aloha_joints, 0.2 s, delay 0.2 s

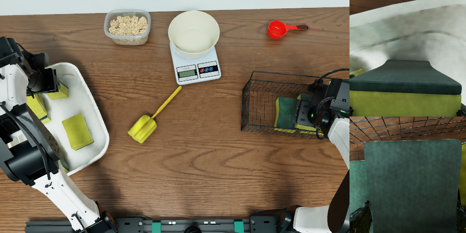R joints -17 90 45 -17 -3 -6, 334 -346 66, 46 -9 -88, -20 -98 -1, 66. L joints 27 122 96 -46 8 19, 433 454 88, 32 4 -95, 13 -99 0, 51. Camera 17 26 915, 34 3 -94, -1 -100 -4
[0.478, 2.122, 1.674, -0.811, 0.132, 0.332, 0.55, -0.289, 1.572, 0.783, -0.296, -0.055, -0.098, 0.72]

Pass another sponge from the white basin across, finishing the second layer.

[0.479, 2.121, 1.697, -0.833, 0.133, 0.333, 0.48, -0.289, 1.558, 0.804, -0.325, -0.056, -0.102, 0.72]
